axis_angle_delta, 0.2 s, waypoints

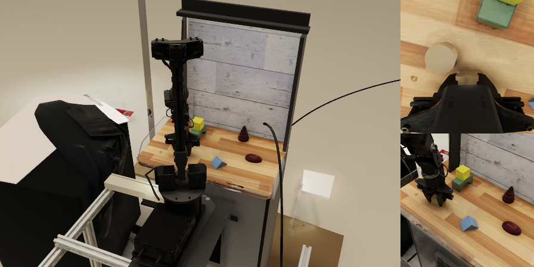R 242 104 15, 14 3 -99, 24 -97 1, 24. Camera -589 -269 723, 76 29 -58, 36 -93 0

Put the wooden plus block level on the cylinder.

position: 0.1 -0.1 1.0; rotation: 0.28 -0.59 -0.76 0.1; gripper: 1.3
